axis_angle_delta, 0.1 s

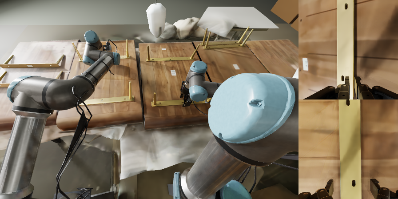R 519 -313 147, -1 0 -100, -100 0 1, 70. L 979 246 157, 46 1 -89, -89 -3 -46, 13. Camera 79 -8 878, 54 -9 -84, -10 -99 4

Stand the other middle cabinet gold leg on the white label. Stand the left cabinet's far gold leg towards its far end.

right position: 0.0 0.0 0.9; rotation: -0.73 -0.69 0.00 0.2; gripper: 7.0
left position: -1.0 0.1 0.6; rotation: -0.04 1.00 0.04 4.0; gripper: 1.4
